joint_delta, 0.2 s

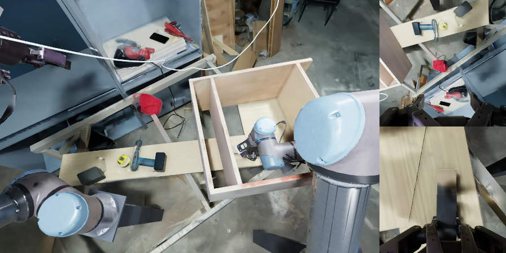R joints 106 -44 123 -169 -91 -77, 421 -162 7, 0 0 -100, -100 -7 0, 36. L joints 73 -126 113 -102 -81 -16, 371 492 606, 46 3 -89, -3 100 2, 88. Camera 74 18 966, 41 15 -90, 19 -98 -8

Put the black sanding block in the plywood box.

R500503500497500501464
